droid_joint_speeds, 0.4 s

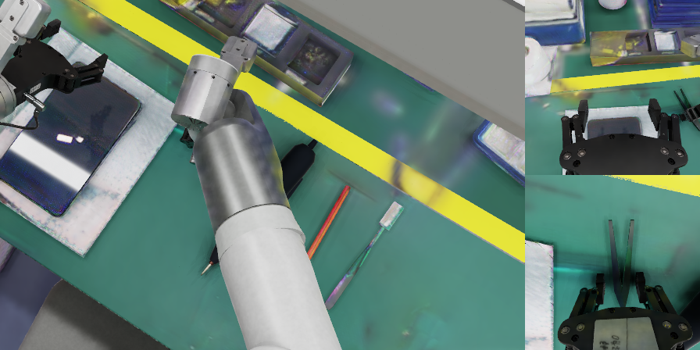R joints 59 -6 -83 -38 130 51 -62, 459 27 13, 0 0 -100, 17 -99 0, 34. L joints 7 21 4 -124 -29 61 9, 459 217 204, 79 -13 -60, -16 -99 1, 70. Camera 224 -173 1207, 19 10 -98, 46 -89 0

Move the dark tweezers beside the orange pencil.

[0.00, 0.00, -0.01, 0.00, -0.01, 0.00, 0.02, 0.76, 0.00, 0.00, 0.00, 0.00, 0.00, 0.00, 0.00, 0.00]
